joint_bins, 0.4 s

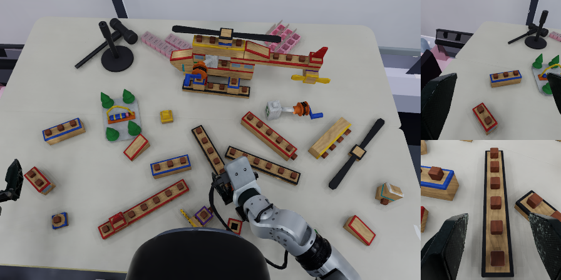R joints -18 -33 31 -35 54 49 -34, 281 -38 54, 74 42 -52, 49 -87 -1, 54. L joints 15 46 78 -36 -68 71 -4, 217 376 227, 94 23 -26, 24 -97 0, 82. Camera 63 -5 700, 42 1 -91, 1 -100 0

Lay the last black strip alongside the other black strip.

132 131 140 145 107 109 141 172 128 128 128 128 128 128 128 255
